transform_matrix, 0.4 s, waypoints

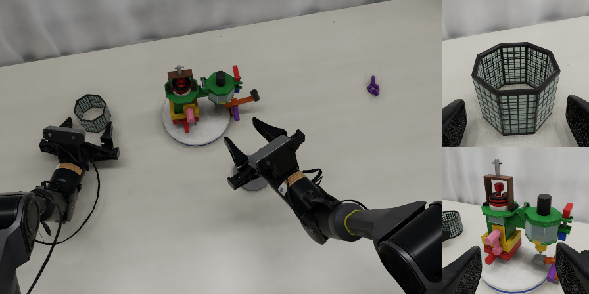R 392 -87 159, 87 47 -16, 48 -88 1, 59. L 519 230 28, 91 -22 -34, -24 -97 -1, 84. Camera -6 9 986, 42 -5 -91, -13 -99 0
right matrix: 0.141 0.480 0.866 0.392 0.084 -0.877 0.473 -0.087 0.986 0.006 -0.164 0.159; gripper: 0.059
left matrix: 0.324 -0.241 0.915 0.519 -0.089 -0.970 -0.224 0.230 0.942 -0.008 -0.336 0.028; gripper: 0.084

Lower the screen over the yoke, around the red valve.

right matrix: 0.142 0.479 0.866 0.392 0.084 -0.878 0.472 -0.087 0.986 0.006 -0.166 0.159; gripper: 0.061
left matrix: 0.335 -0.231 0.914 0.535 -0.078 -0.973 -0.217 0.226 0.939 0.001 -0.344 0.021
